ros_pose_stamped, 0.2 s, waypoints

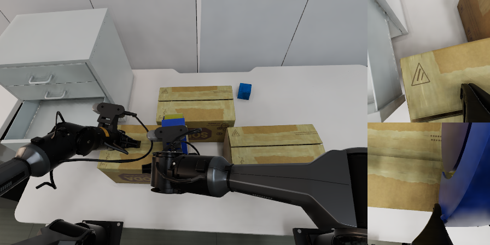R 184 70 181, 40 3 -92, 9 -100 0, 58. L 269 241 168, 45 -10 -89, -21 -98 0, 0. Camera -11 9 705, 53 8 -84, 3 -100 -8
right_pose: {position: {x: 0.1844, y: 0.0703, z: 0.1813}, orientation: {x: -0.978, y: -0.044, z: -0.202, w: 0.009}}
right_gripper: {position: 0.0580}
left_pose: {position: {x: 0.2692, y: 0.2408, z: 0.1685}, orientation: {x: 0.966, y: -0.102, z: 0.236, w: 0.026}}
left_gripper: {position: 0.0000}

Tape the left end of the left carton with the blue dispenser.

right_pose: {position: {x: 0.2427, y: 0.0692, z: 0.1766}, orientation: {x: -0.979, y: -0.039, z: -0.201, w: 0.010}}
right_gripper: {position: 0.0175}
left_pose: {position: {x: 0.2665, y: 0.2421, z: 0.1646}, orientation: {x: 0.967, y: -0.108, z: 0.228, w: 0.021}}
